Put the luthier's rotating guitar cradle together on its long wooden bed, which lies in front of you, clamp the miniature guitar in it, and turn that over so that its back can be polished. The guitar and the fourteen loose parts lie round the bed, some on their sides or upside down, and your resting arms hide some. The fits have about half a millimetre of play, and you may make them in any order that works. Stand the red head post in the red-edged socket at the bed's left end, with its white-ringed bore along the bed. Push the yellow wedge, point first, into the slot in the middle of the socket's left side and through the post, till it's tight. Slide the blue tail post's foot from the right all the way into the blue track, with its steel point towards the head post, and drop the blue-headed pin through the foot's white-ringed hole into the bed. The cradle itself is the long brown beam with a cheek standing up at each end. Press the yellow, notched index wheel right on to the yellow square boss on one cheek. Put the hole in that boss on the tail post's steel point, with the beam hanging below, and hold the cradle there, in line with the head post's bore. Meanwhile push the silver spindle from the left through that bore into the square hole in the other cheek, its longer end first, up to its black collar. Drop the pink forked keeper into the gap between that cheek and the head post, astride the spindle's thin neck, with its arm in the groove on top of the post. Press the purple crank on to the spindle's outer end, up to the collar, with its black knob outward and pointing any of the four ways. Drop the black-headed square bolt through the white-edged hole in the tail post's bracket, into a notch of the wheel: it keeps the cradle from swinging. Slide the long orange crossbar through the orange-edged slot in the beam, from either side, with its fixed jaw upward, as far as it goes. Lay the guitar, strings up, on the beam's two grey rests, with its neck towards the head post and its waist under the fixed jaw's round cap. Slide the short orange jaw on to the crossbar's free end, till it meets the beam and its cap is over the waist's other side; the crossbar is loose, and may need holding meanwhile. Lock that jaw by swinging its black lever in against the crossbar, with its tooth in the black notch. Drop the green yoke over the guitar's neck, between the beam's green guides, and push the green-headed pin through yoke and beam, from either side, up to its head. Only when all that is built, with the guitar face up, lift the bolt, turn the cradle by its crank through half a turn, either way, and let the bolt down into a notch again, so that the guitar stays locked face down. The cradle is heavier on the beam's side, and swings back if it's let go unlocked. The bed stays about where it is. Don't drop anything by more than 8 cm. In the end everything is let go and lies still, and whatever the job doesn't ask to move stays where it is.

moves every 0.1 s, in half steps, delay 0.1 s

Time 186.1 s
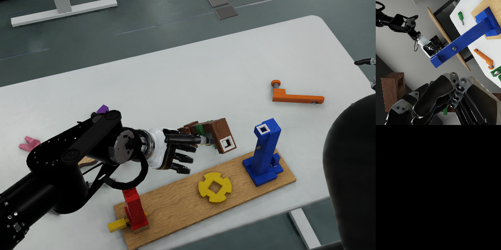C554 R588661396402505520518480596088e653616310 L510665362594502535479582553027e430618291

L507486492477480480490
L507492492474480481490e498482499
L508492494474480481490e499476502
L508482502484482484490
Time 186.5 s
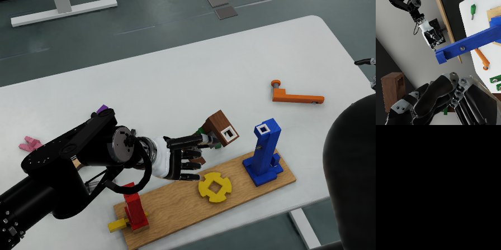C554 R588661396402505520518480596088e653616310 L511663360587496549485593534027e429617290

L508488501483484486490
L507496498483488486490
L508498496482486484490e501484503
L509500499476480482490e501480503
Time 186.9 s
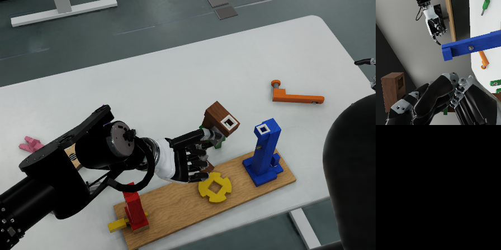C554 R588661396402505520518480596088e653616310 L513661360580494559493598519027e429616290

L503492505485482487490
L497500501488486490490
L497508497488486490490
L496508499490488493490e498484499
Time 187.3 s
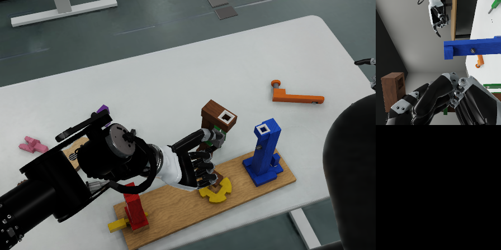C554 R588661396402505520518480596088e653616310 L513661360571494571502600507027e429615290

L499506497495494496490e501478503
L500488506
L501494503
hold
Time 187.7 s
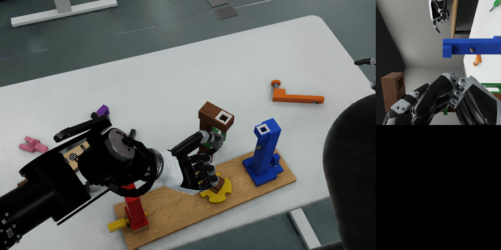C554 R588661396402505520518480596088e653616310 L513662360569495572503600504027e428613290

hold
L499498497
L497500497503502499490
L499504497
L498510499e503488505
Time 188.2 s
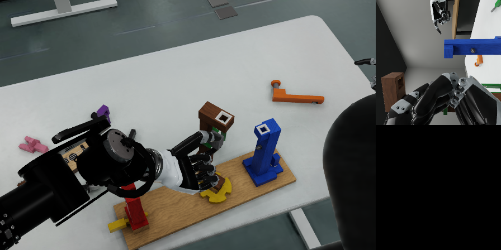C554 R588661396402505520518480596088e653616310 L513662359569493572504600505027e428613290

L497512501e505484506
L499504504
L499508504
L499510502
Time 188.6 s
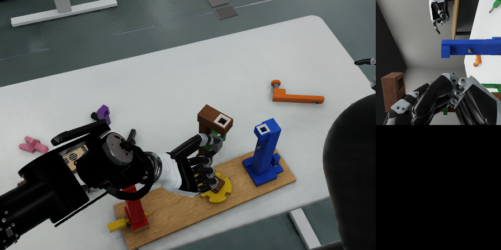C554 R588661396402505520518480596088e653616310 L513664359569493572504600505027e429611290

L502512501
L502512501
L503512499
L503512499e505494506
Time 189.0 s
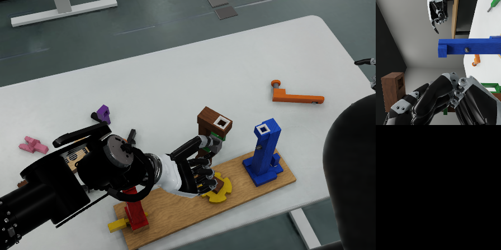C554 R588661396402505520518480596088e653616310 L513666359569493572504600506027e429612290

L502508501e505492506
L502504501
L500506500
L500506500
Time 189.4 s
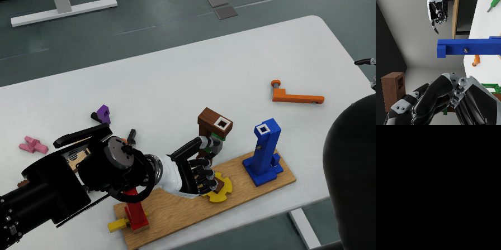C554 R588661396402505520518480596088e653616310 L513666360569493572504600506027e429611290

L500506500
L501506498
L499504497
L499504497
R489504494494496506460 L492496498501498496490
R480506490490492512460 L487486496505498491490
R476506490489492513475 L482478496506496487490
R482506492493494510494 L484480497505496491490
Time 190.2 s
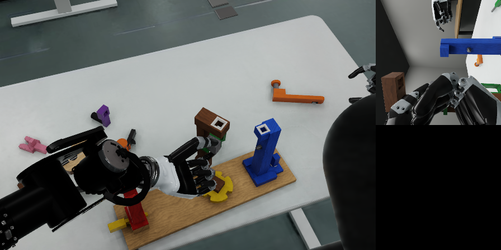C554 R586662395401501516516486598049e653616310 L511664359568489572508599508027e428612289

R483498488493494510500 L484486499505496491490
R482490484491494510500 L484486503508494488490
R481486481489492509500 L482490503507494485490
R482486484489492509500 L481492500507494485490
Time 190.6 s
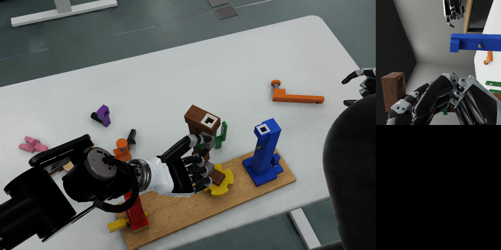C554 R582661391401494511511495599044e653617310 L508661359564479573517598513027e425613284

R485486487493494508500 L482494503506494489490
R474476475487492515500 L472472502510492482490
R462464461479488521500 L464448501517490472490
R469468467482488515500 L465464499514492477490
